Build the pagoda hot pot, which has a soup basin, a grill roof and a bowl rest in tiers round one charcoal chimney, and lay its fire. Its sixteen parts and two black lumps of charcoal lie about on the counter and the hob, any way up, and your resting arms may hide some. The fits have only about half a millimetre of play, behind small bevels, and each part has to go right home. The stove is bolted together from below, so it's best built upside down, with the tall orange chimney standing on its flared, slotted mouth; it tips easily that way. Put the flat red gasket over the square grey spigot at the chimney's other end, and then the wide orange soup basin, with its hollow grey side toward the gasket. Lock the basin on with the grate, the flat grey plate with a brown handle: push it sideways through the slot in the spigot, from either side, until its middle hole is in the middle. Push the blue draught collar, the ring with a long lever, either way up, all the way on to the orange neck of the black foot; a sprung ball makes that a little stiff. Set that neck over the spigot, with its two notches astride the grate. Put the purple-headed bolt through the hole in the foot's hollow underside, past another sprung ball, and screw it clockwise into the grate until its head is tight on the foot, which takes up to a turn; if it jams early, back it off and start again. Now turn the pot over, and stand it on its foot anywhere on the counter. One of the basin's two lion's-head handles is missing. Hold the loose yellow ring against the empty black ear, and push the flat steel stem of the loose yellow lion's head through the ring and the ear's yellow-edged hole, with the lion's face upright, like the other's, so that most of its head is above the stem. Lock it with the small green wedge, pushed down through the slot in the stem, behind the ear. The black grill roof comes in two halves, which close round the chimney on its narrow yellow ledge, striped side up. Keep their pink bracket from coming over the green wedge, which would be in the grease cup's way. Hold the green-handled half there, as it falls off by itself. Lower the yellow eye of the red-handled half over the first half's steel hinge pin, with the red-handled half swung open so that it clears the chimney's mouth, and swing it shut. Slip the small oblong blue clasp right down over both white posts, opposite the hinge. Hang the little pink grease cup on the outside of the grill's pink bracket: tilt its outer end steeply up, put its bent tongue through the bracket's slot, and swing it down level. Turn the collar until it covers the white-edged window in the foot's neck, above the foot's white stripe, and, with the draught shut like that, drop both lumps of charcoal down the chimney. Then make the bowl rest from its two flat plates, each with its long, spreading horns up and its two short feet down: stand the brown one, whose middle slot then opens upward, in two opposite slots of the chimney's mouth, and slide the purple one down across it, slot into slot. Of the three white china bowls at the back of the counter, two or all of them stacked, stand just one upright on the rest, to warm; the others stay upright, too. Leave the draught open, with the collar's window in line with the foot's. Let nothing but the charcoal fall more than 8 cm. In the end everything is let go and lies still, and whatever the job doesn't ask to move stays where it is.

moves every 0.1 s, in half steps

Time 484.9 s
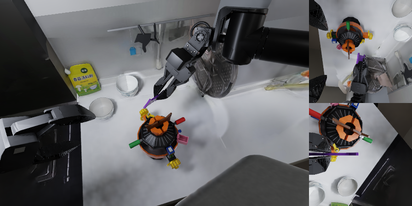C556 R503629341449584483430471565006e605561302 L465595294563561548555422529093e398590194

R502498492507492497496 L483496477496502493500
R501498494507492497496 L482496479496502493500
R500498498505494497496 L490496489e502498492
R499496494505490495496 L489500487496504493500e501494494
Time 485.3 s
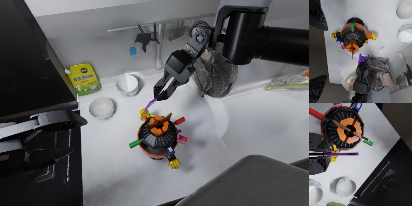C556 R503628339452586484426470560006e605560302 L462594290566560545552420530093e398592192

R498494489510486494496 L487504478490508489500
R499492487514484493496 L482506479486508489500
R501494488510486494496 L485506484488506489500
R500494484512480493496 L491506494493502494500
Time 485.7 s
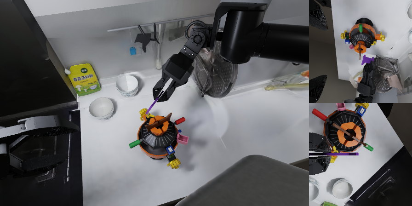C556 R503627337457589486419469549006e603558302 L460595286573558537548419533093e398592192

R500492482517474490496 L498504500
R495488476519470488496
R495488476517470488496
R497492485510482492496
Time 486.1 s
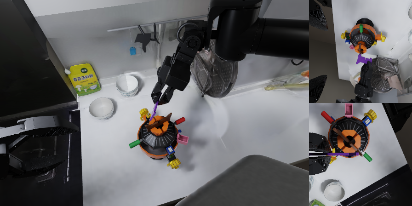C556 R503625332467594489409471528006e599554301 L459595286573558537548419533093e398592192

R498492489510484494496
R499494485512476491496
R497494487510480492496
R496494491510482492496
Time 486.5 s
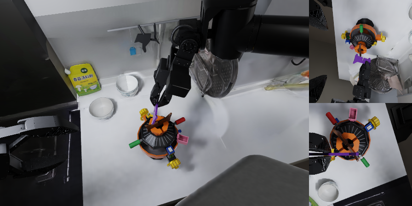C556 R503624330474596491404475513006e596552301 L460595286573558537547419534093e398592192

R498496489511478490496
R496496489510480492496
R497496493508480492496
R498496491509478490496
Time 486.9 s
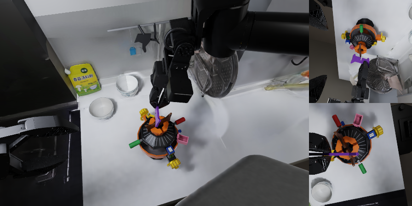C556 R503624327481598494402481496006e592551301 L460595286573558536547419534093e398592192

R496498491508480492496
R498502491508478492496
R499502496508478492496
R497504495506480491496
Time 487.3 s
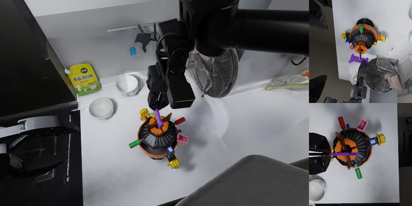C556 R503624326488599497403488480006e587550301 L460595286573558536547419534093e398592192

R499504498503488495496
R497504497503488495496
R499506498504484493496
R497508495504482493496e478516507
